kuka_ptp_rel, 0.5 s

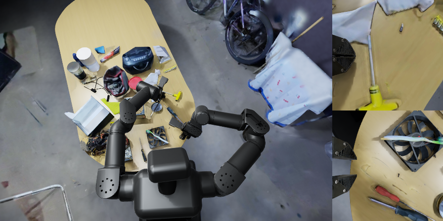R joints -80 -50 88 -125 -131 71 -53, 285 -114 131, 6 13 -99, 88 -48 -1, 29. L joints -84 2 -111 -39 110 48 9, 611 20 31, 31 -18 -93, -49 -87 0, 5. Camera 71 -3 1251, 32 0 -95, -3 -100 -1

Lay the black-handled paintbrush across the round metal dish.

R: GRIP(29.7)
L: PTP_REL {A1 -0.02, A2 0.15, A3 -0.08, A4 -0.28, A5 -0.49, A6 -0.12, A7 -0.36}
L: GRIP(25.8)
